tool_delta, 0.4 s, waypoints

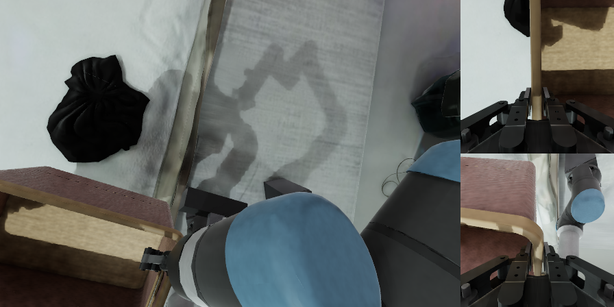R -37 310 -217, -35 78 -52, 92 16 -37, 13. L -431 312 -219, 4 100 8, 93 -1 -37, 14. Camera 1124, 20 98 -8, 98 -20 0

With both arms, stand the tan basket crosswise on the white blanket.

R454433590495498493487 L381437522500499491486
